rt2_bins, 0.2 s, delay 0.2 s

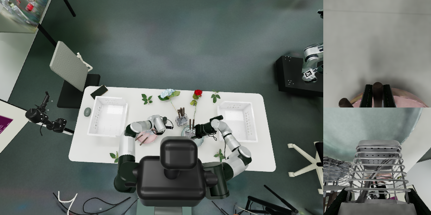R 305 -215 141, -9 66 -75, -96 15 25, 78. L 349 64 45, 0 -3 -100, -100 0 0, 13. Camera 49 44 1434, 35 0 -94, 1 -100 0

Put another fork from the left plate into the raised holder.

0 128 128 128 128 128 128 147 128 117 152 123 130 136 255
